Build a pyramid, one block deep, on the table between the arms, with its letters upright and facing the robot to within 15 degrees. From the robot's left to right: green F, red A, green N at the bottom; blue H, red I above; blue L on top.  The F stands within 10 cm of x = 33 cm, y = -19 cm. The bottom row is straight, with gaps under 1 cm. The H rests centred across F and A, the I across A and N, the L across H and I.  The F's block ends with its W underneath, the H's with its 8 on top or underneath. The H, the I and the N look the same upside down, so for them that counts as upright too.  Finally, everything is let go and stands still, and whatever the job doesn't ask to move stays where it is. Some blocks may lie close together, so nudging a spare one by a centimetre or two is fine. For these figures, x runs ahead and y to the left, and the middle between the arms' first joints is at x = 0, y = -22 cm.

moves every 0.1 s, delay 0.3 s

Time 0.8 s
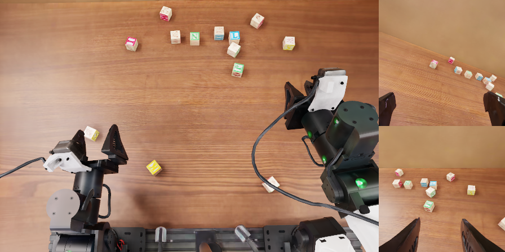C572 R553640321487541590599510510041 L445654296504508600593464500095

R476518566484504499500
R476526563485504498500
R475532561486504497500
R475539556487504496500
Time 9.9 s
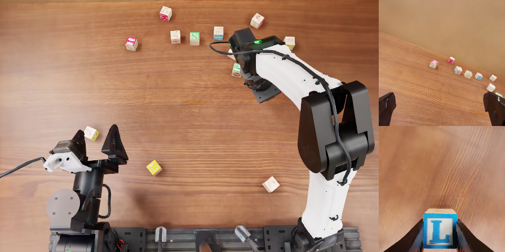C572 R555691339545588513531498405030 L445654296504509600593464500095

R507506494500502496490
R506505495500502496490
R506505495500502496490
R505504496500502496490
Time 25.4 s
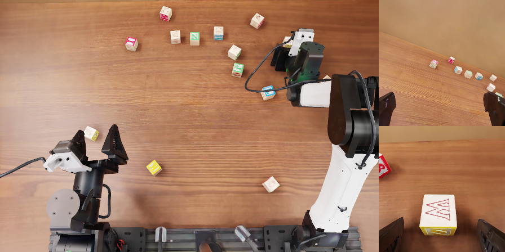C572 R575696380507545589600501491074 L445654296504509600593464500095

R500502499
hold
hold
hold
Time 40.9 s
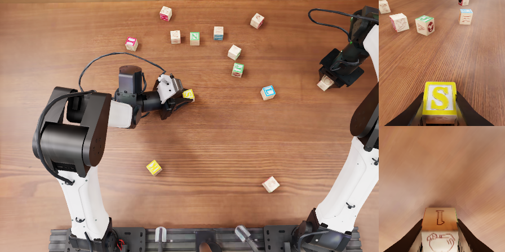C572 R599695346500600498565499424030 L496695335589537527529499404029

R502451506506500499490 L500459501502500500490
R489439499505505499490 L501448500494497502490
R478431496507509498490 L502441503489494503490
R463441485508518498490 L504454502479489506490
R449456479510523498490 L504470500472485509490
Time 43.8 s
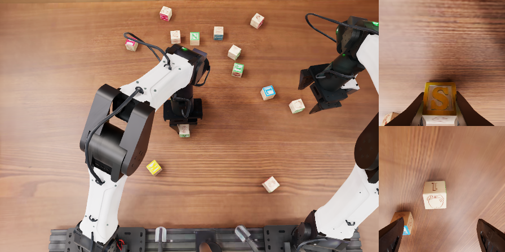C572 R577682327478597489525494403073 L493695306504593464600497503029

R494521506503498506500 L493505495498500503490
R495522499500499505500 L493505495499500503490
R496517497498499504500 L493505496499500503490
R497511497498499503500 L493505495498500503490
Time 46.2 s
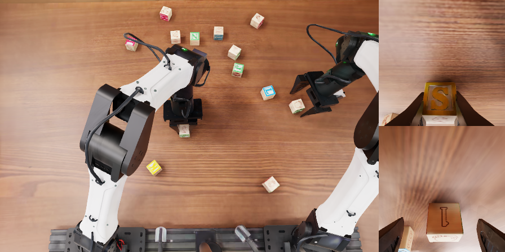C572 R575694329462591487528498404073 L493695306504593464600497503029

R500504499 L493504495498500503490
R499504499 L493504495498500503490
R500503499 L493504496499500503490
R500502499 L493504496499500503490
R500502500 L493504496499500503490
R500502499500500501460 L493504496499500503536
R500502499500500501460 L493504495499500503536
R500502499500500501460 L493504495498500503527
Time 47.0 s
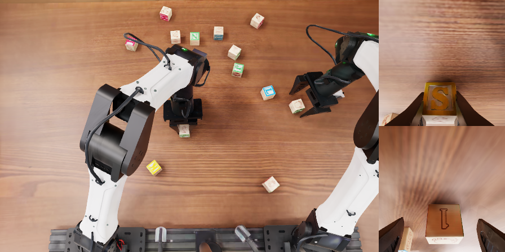C572 R575694328461591486529498404073 L493695306504593464600497503029

R500501500500500501466 L493504495498500503500
R501501500500500501471 L493504496499500503500
R501501500500500501471 L493504496499500503500
R501501500500500501471 L493504496499500503500
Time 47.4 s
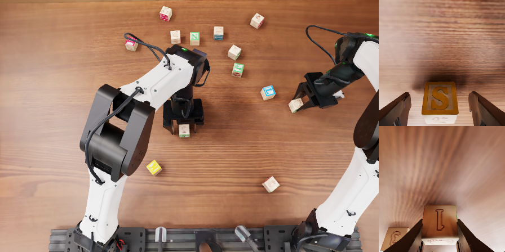C572 R575694328461591486529498404030 L493695306504593464600497503063

R501478504502500500490 L496483499500500501511
R502455508505500499490 L499462501502500499511
R491444505511491502490 L494444508506501499505
R481440503518483505490 L489432516510501498500
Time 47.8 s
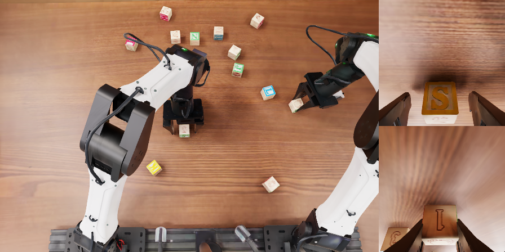C572 R575694328461591486529497404030 L493695306504593464600497503066

R471446500527472508490 L472439532519504498500
R463457499532464511490 L457453546527506498500
R458469495533459513490 L443468555531508500500
R458475492534457513490 L438476555531509502500
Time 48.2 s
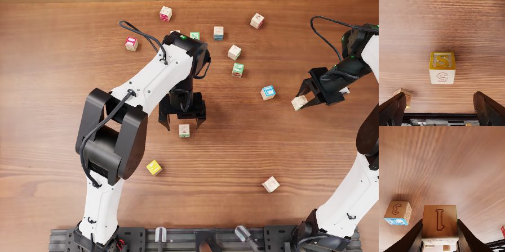C572 R573683326459590487536503407030 L492682307504593465600497502074

R458476490535457513490 L439484550529511503500
R457475490536457513490 L443489549528512504500
R457475491538457513490 L446493547527513503500
R457477490538457513490 L449494546526513503500
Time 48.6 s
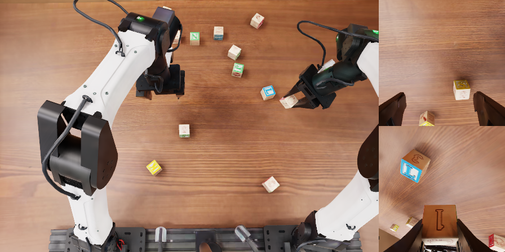C572 R561676324452587497565534432030 L478673327509600498600491497074

R457478489539457513490 L451500546524513503500
R457479489540458513490 L454504546524512502500
R457480489541459513490 L462509543521512501500
R457480488541460514490 L469517538517511501500
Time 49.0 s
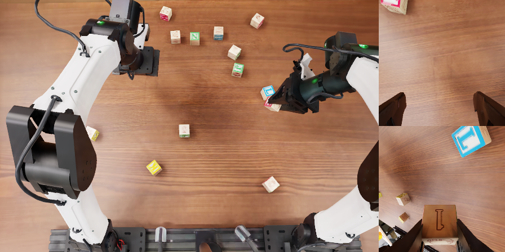C572 R549673320441581504579558479030 L462674348510594531599494487074

R458482487541461514490 L482528528509510501500
R458484487542461514490 L490537519503508500500
R459486486542462514490 L498535512500506500500
R459487486542463515490 L500527510499504500500
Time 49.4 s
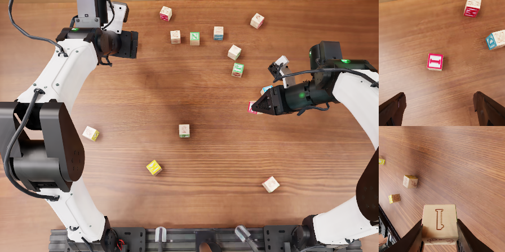C572 R538673316430572507569564533030 L449674367513581557598500479074

R460490485542465516490 L498513506
R460493485542466516490 L497502506
R463496485538469515490 L497494506503501501500
R466499485535471515490 L497493506503501501500
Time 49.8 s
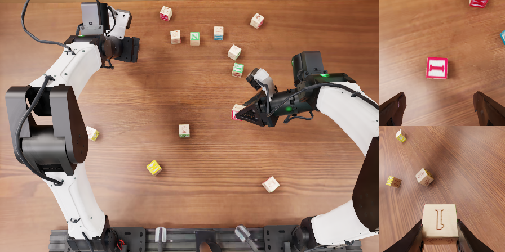C572 R527674313420560505541548577030 L448686371516581556597499474074

R474508487526478512490 L497495504
R481516487518483510490 L496495504
R488517489509489507490 L496495504
R492516492504493505490 L497495504
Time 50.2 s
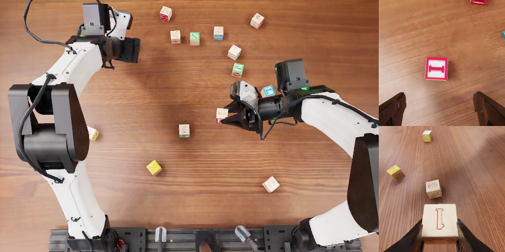C572 R517676311412548502510514598030 L448687371516581556596499474074

R493508494502496504490 L497495504
R494501494501497503490 L497495504
R494497494500497503490 L496495504
R494496495500497503490 L496495504
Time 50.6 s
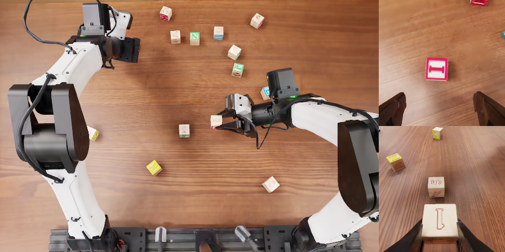C572 R515683309410544499501503600030 L448687371516581556596499474074

R494496495500497503490 L497496503
R494495495499497503490 L497496503
R494495496499497503490 L497496503
R494496496499498503490 L497496503
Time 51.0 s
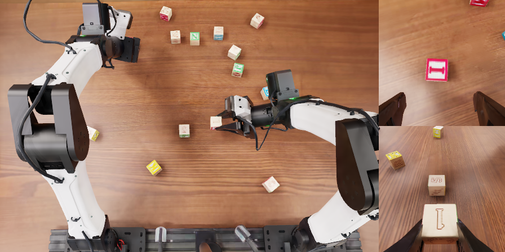C572 R514684309410544499500502600030 L448686372516581556596499473074

R494496496499498503490 L497496503
R495496496499498503490 L497496503
R495496495499498503490 L497497502
R494496495499498503490 L497498501
R495496495499498503490 L498499501
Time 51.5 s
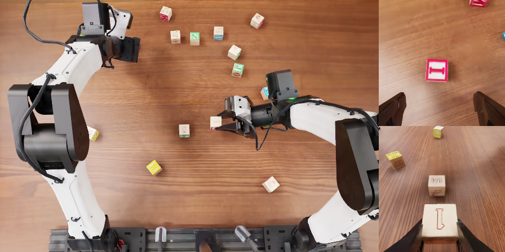C572 R514684309410544499500501600030 L448686372516581556596499473074

R495495496499498503490 L498499500
R495495496499498503490 L498499500
R495495496499498503490
R495495496499498503490
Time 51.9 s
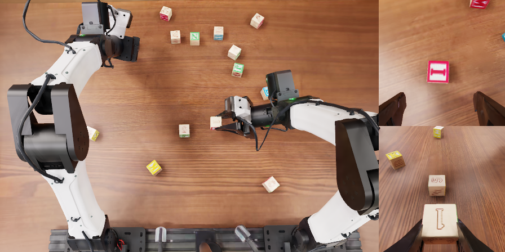C572 R514684309410544499500501600030 L448686372516581557596500473074

R494495496499498503490
R495496496499498502490
R497497497
R498498499
R498498499
R498498499
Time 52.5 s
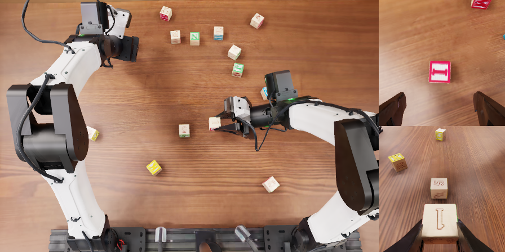C572 R513683308410543498499502600030 L448686372516580557596500473074

R498498499
R498498499
R491500498 L501508507500501500500
R484502498 L502516515500502500500
R477504497 L504524520
R475508495495501499490 L505531518
R479517496493503498490 L506529514
R485525498493504497490 L506522512
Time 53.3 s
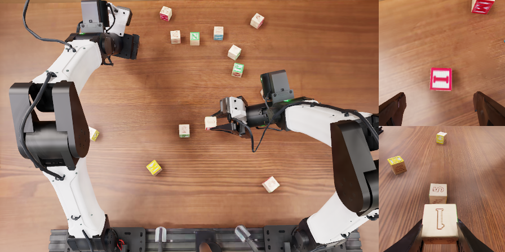C572 R510682308409541498496497600030 L448687376517580558596500472074

R493529498493504497490 L505513508
R497528499494504497490 L504506505
R499522500496503497490 L504504503
R499518500497503497490 L504504502
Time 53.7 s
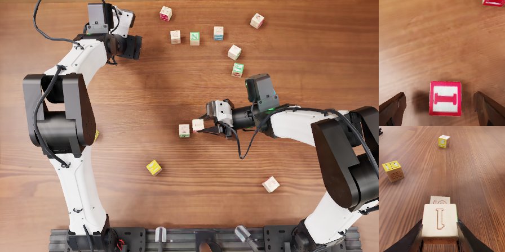C572 R502686307408539496495498600030 L448695380517580557596500472074

R500512501498502497490 L503505501
R501509501498502498490 L504506501
R501506502499502498490 L504506501
R501505502499502498490 L504506501
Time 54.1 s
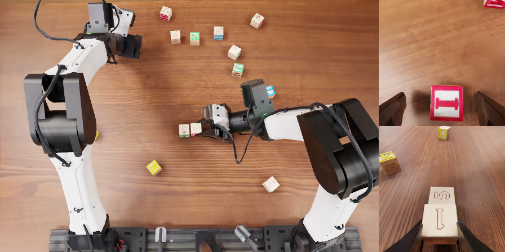C572 R501692307408540496496501600030 L448695381517580558596500472074

R501504502499502498490 L504506501
R501504502 L504506501
R501504502 L503505500
R501504502 L503503500
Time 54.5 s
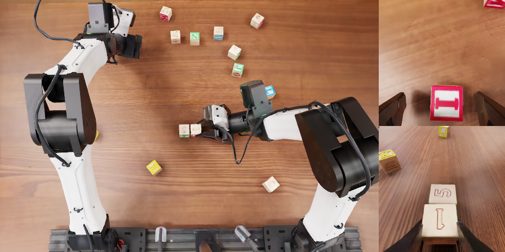C572 R501693306409540496496502600030 L448695381517580558596500472074

R501504502 L503501501
R501503502 L503500501
R500502501 L503500500
R500501501 L503501500
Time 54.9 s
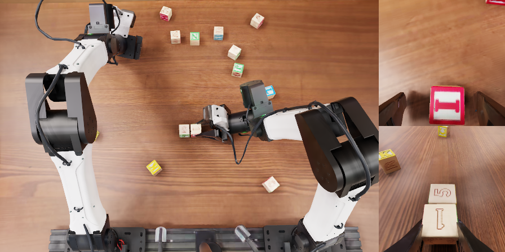C572 R501693306409541496496502600030 L448696381517580557596500472074

L503501500
L503501500
L503501500
L503501500
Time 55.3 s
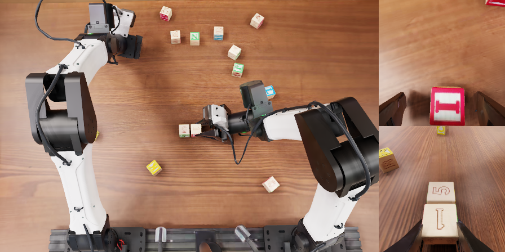C572 R501694307409542497497503600030 L448696381517580557596500472074

L503501499
L502501499
hold
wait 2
R500500500500500500535
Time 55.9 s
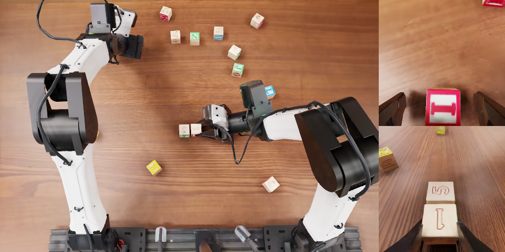C572 R501694307409542497498503600030 L449696381517580557596500471074

R500500500500500500535
R500500500500500500526
hold
hold
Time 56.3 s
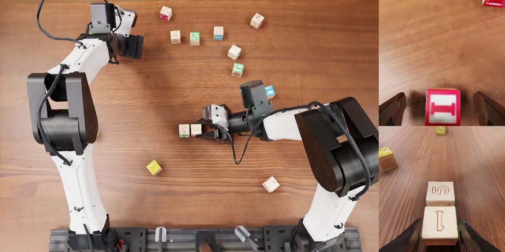C572 R501694307409542497498503600050 L449696381517580557596500471074

hold
R498480505503500501511
R497459509506500502511
R497439512506501501505
R495422517508503501500
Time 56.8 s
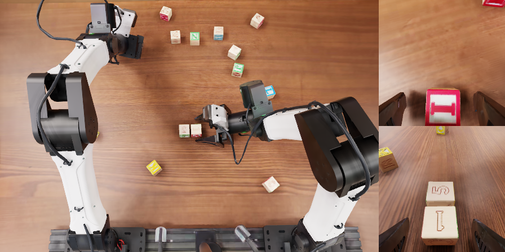C572 R501694307409542497498503600066 L449696381517580557596500471074

R494428535507513493500
R496441547503523486500
R498460558500534482492
R501472563498541481492
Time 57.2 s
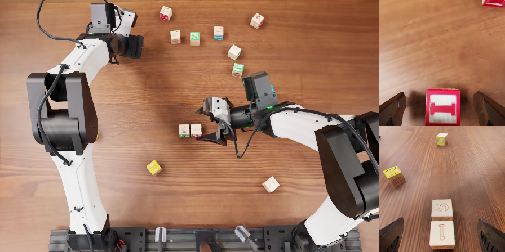C572 R501680308410544498500505600074 L449696381517580557596500471074

R504484565497546483487
R505490568498549485490
R508495568500551489486
R510500568502553492491
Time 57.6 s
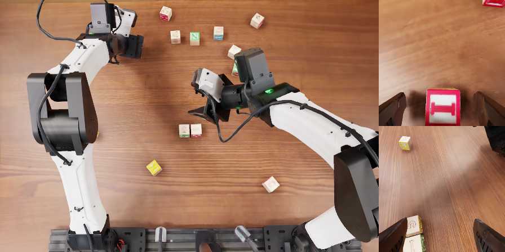C572 R498671322422559520528504596064 L449696381517580557596500471074

R512499567505553496500
R513496567508554499500
R514496566511553503500
R515497565513552506500
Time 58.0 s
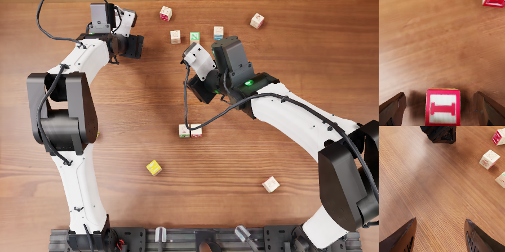C572 R496672340447568550567499574049 L449696381517580557596500471074

R516501561514548507500
R517503557514544508500
R516504547512534506500
R513504540511525505500
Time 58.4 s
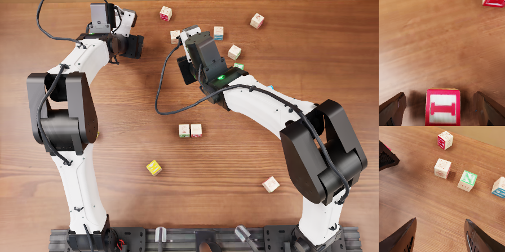C572 R496676359476563574594496534049 L449696381517580557596500471074

R510502531509516503500
R508502526506510502500
R508497518505506501500
R508490514505505501500
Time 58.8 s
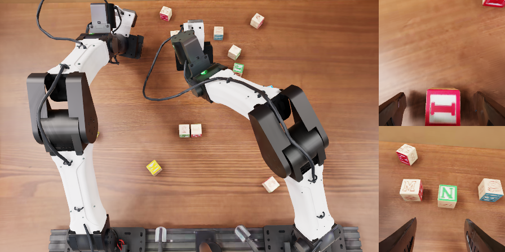C572 R498683373497555583600499505049 L449696381517580557596500471074

R507486511504504500500
R508487510503504500500
R507487511504504500500
R507487510503504500500
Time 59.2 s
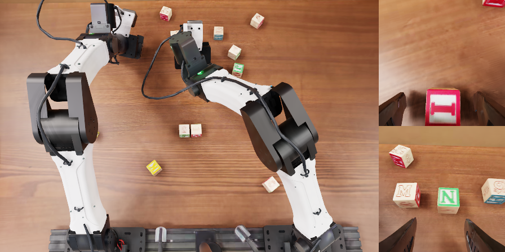C572 R497686375499553585600500502049 L449696381517580557596500471074

R507487510503504500500
R507487510503504500500
R508488510503504500500
R508489510503504500500
R508489509503504500500
R508489509503504500500
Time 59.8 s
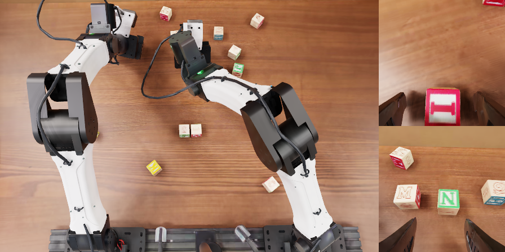C572 R497686376499553585600500501049 L449696381517580557596500471074

R508489509503504500500
R508489509503504500500
R508489509503504500500
R507490509503503500500
R506493506
R504497503
R502498502
R501498502
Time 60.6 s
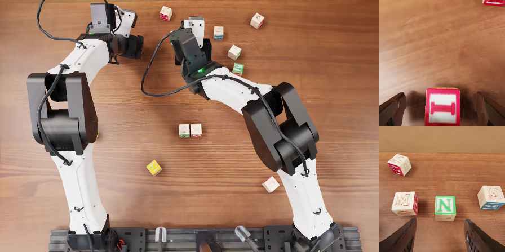C572 R498684377501551586600500499049 L449696381517580557596500471074

R501498502
R501498502
R501498502
R501498502
R500498502
R502507509
R503516515
R503525519
R502530518
R499525514499497499500
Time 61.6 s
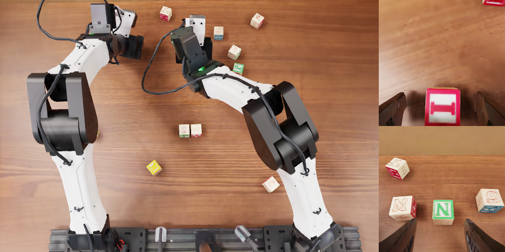C572 R499684379501550587600501498049 L449696381517580557596500471074

R496518512499497499500
R495508507500496499500
R495503504500496500500
R496501501499497499500
